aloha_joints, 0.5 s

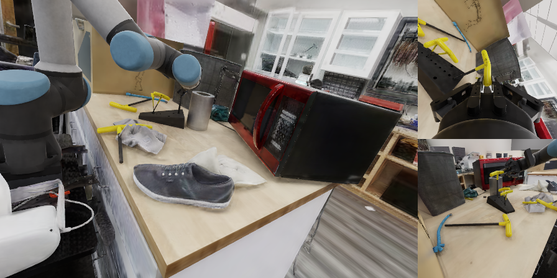R joints -222 -93 132 -113 -15 190, 515 37 191, 59 77 -25, 48 -9 87, 19. Camera 35 -660 307, 63 68 -37, 77 -60 22
[-3.874, -1.632, 2.312, -1.978, -0.266, 3.308, 0.22]

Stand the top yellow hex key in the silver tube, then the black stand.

[-3.874, -1.607, 2.329, -2.019, -0.266, 3.308, 0.00]
